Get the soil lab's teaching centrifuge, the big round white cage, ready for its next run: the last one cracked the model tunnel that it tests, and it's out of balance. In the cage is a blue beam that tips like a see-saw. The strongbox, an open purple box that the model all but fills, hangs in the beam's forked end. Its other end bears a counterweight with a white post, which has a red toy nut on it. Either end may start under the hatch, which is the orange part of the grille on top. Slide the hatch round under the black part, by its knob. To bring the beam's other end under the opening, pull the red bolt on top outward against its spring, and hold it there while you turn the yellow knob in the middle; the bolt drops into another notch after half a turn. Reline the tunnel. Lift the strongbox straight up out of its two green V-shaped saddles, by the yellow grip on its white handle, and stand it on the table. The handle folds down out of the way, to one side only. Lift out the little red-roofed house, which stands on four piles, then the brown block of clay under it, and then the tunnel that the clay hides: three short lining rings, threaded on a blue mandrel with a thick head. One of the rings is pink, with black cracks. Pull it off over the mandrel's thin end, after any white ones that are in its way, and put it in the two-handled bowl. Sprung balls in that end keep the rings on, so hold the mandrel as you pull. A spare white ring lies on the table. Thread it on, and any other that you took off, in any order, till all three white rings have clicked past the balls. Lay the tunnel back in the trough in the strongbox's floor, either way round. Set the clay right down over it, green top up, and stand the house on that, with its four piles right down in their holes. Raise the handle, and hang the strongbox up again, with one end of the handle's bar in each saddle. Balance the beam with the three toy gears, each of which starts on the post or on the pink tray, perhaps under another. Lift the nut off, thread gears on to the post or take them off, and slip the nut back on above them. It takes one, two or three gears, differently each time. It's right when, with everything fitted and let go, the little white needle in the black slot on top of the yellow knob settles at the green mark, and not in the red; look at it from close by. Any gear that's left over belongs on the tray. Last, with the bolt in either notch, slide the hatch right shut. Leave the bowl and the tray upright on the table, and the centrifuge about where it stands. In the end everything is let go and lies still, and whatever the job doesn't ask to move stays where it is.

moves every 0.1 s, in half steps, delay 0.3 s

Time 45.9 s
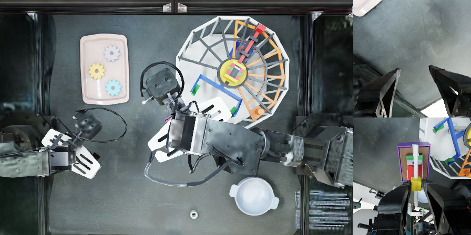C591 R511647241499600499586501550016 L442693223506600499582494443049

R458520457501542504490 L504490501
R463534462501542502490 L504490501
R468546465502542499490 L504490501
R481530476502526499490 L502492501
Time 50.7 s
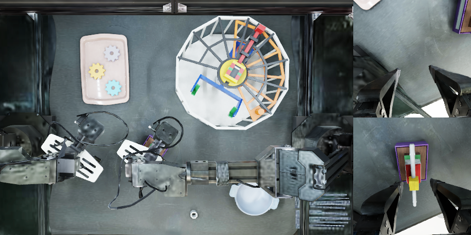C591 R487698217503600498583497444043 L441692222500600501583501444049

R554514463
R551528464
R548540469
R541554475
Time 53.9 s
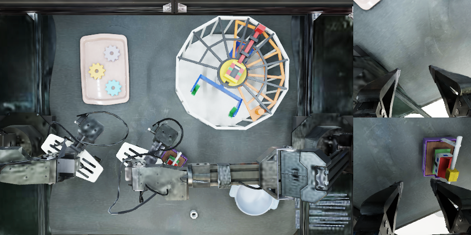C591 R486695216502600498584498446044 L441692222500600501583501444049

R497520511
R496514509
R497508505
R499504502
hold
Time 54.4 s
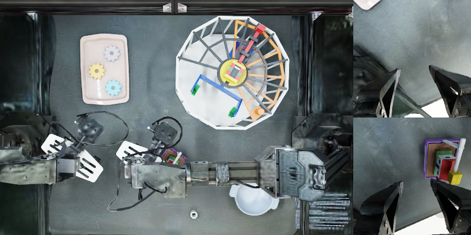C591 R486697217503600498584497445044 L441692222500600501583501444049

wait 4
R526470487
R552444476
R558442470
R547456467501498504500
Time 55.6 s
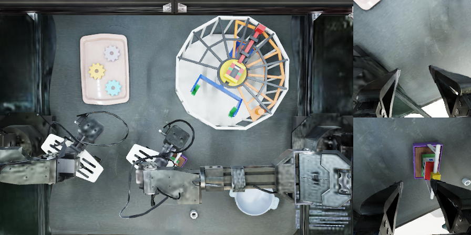C591 R494692215504600498584496445044 L441692222500600501583501444049

R521486484
R523486484
R518488481
R515490479503498503500
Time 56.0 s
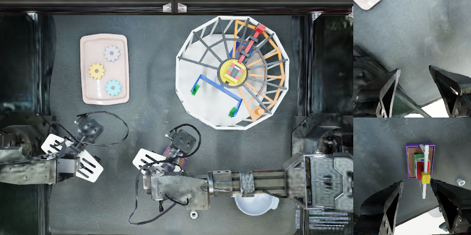C591 R497691213504600499584496446044 L441692222500600501583501444049

R510490483
R509490487
R508490490
R506490492
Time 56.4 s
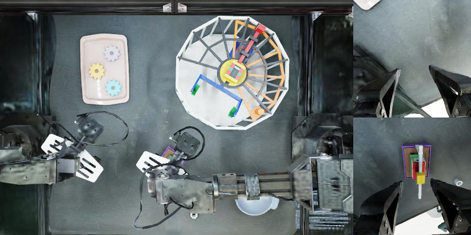C591 R499691212503600499584497446044 L441692222500600501583501444049

R506488492
R506488492
R505492495
R503498495
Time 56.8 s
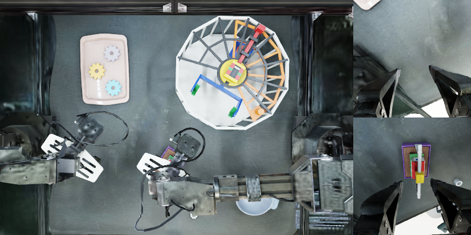C591 R499691211503600500584498446044 L441692222500600501583501444049

hold
hold
hold
R501520498499500498500
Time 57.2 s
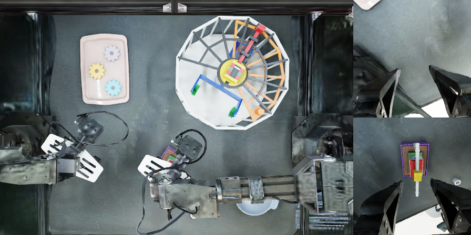C591 R500690210502600500584498446044 L441692222500600501583501444049

R503542497499500496500
R494550500
R484554500
R464542513499500498500
R447518526
R437512537
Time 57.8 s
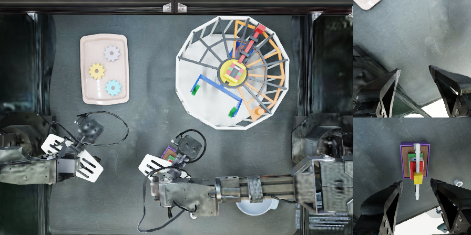C591 R500694210502600500584498446044 L441692222500600501583501444049

R438520549
R442536548
R448546545
R456560536
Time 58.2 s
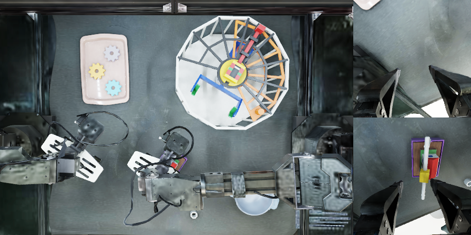C591 R491696212501600500585499447044 L441692222500600501583501444049

R462566530
R474562525
R482556519
R489538515
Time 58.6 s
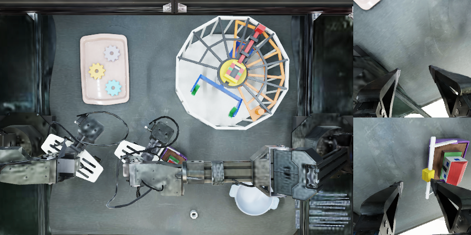C591 R483702218502600500584498446044 L441692222500600501583501444049

R492522510
R495490512
R493462512499500502500
R502440508
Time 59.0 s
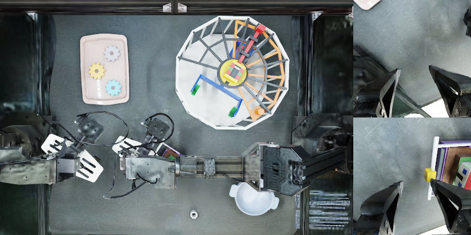C591 R481709219502600500584498446044 L441692222500600501583501444049

R511422501
R532428488
R551450474501500502500
R556474469
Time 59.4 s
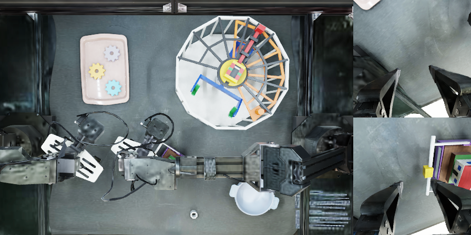C591 R481704219503600499584497447044 L441692222500600501583501444049

R553484464
R546488471
R540490477
R530492482
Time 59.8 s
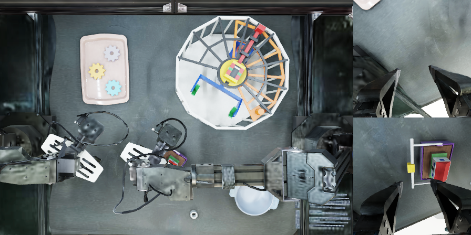C591 R490696216503600499584497446044 L441692222500600501583501444049

R523494486
R520496489
R514502492
R509508494
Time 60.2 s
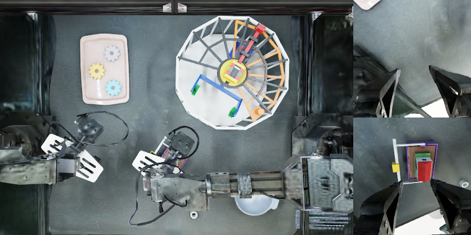C591 R497695212503600499584498446044 L441692222500600501583501444049

R507514494
R507514494
R505512495
R503506497
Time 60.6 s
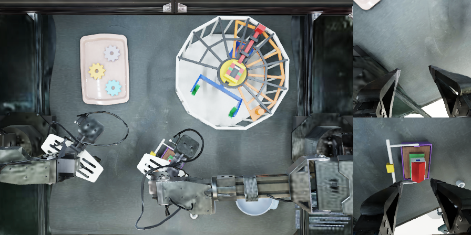C591 R499695210503600500584498446044 L441692222500600501583501444049

hold
hold
hold
hold
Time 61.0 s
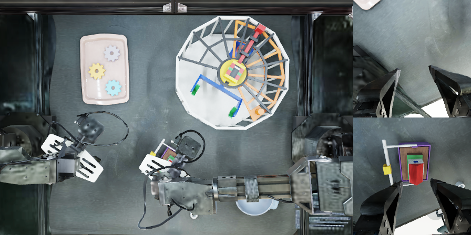C591 R500697209503600500584498446044 L441692222500600501583501444049

R502520499499500498500
R502536499
R504544499
R504544499
R504538499
R504536499
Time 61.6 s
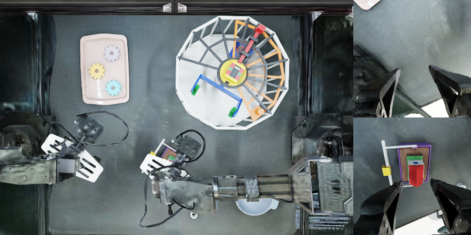C591 R500699209502600499584498446044 L441692222500600501583501444049

R504538499500500494500
R504538499500500494500
R504538499500500494500
R502538501
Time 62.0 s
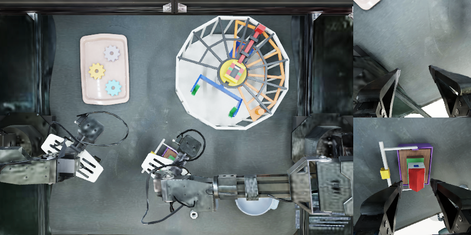C591 R500702209501600499584499446044 L441692222500600501583501444049

R504536501
R502528499499500498500
R500526500
R500522500
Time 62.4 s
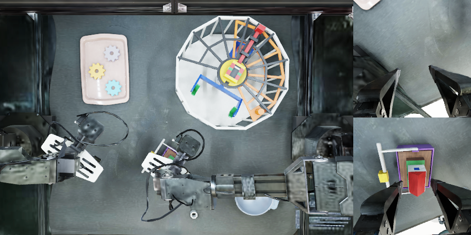C591 R500705209502600499584498446044 L441692222500600501583501444049

R502520499
R504520501
R504520501
R504520501
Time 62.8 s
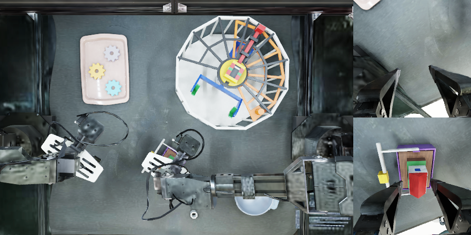C591 R500706209501600499584499446044 L441692222500600501583501444049

R502514499
R502510501
R501504502
hold
hold
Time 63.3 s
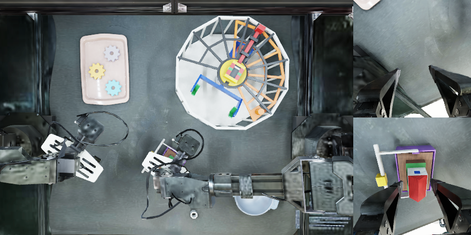C591 R500708209502600499584498446044 L441692222500600501583501444049

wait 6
R500500500501500502478
R500500500500500500478
R498498501500500500488
R498498501500500500492
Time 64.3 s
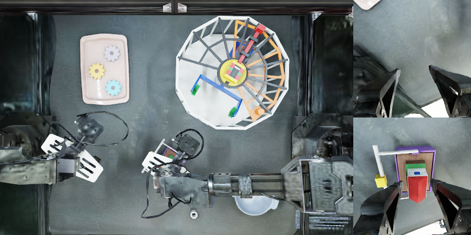C591 R500709209503600499584497446039 L441692222500600501583501444049

R498498499501500502492
R496496499501500502492
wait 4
R498478501499500504490
R498458499498500507490
R504436499499500511490 L524504496
R513420501499500513490 L547508492
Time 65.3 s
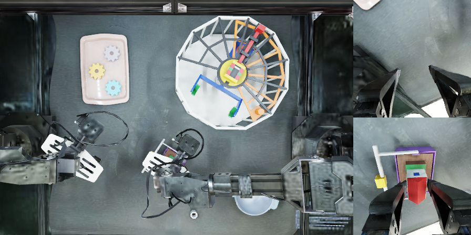C591 R500709209502600499584498446030 L441692222500600501583501444049

R543434507498500509490 L569510486
R570458509 L578512484499498498500
R579470510 L580512481
R582474512500500500490 L580510483
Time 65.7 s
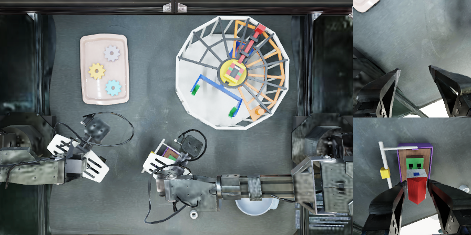C591 R502701209498600499584501446030 L445693221499600501583501444049

R586476513 L582510483499498496500
R584478513 L580510483
R585482515499500498490 L580510481
R585482517 L582510481
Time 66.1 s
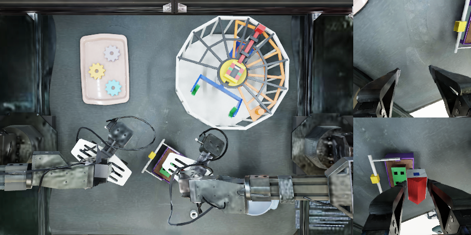C591 R515696211498600499584501446030 L459696218499600501583501445049

R585484515 L580508481499498496500
R585498515499500498490 L582508483
R586514515 L582508483
R582522514501500496490 L578506482499498496500
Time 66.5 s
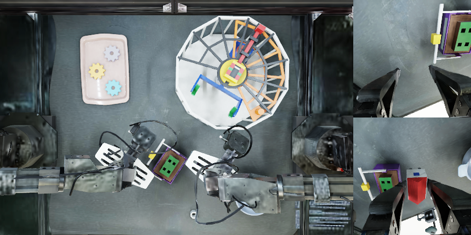C591 R529692213498600499585501447030 L473699215500600501584501445049

R578534513 L578506482
R575546511 L578508482
R573554512 L578508482499498496500
R573554512 L550508487
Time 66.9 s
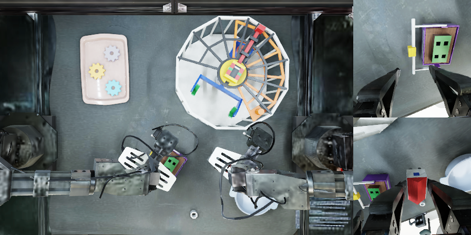C591 R542693215499600499585501447030 L486702213501600501584500446049

R574556514501500496490 L527508493
R569554513 L513508495
R548538510 L511500495
R537540509500500494490 L507492496
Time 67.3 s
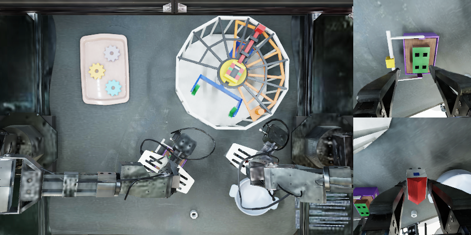C591 R554701216499600499585501447030 L497705211501600501585500447049

R531542506500500494490 L507488496
R530544505500500494490 L505488497
R528544505500500492490 L505488497
R528540505500500492490 L505488497
